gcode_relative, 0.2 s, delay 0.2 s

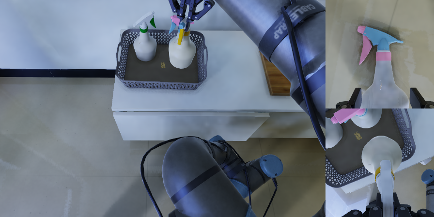R 595 -85 704, -22 12 -97, -47 -88 0, 14. L 279 -353 103, 6 8 -100, -96 -26 -8, 67. Camera 79 -4 1174, 46 -2 -89, -3 -100 1

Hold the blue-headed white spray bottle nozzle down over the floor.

T1 G91 G1 X1.1 Y-0.1 Z-29.0 A-0.6 B0.9 C0.0 S2.7
T2 G91 G1 X0.0 Y0.0 Z0.0 A0.0 B0.0 C0.0 S67.2
